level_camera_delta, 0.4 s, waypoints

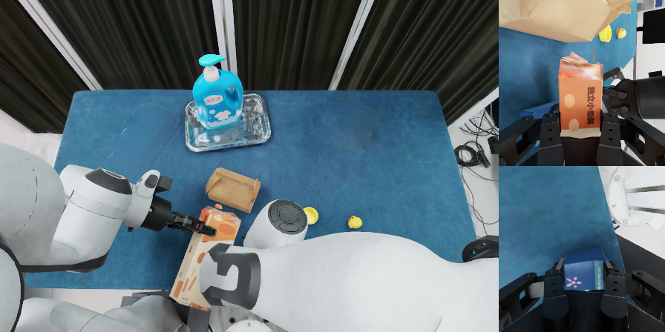R -5 835 54, -20 96 -18, -33 -24 -92, 40. L -112 769 128, 80 57 -20, 54 -82 -17, 36. Camera 863, -1 93 36, 100 1 0

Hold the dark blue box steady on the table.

R500500500500500500461 L508494506503500496464
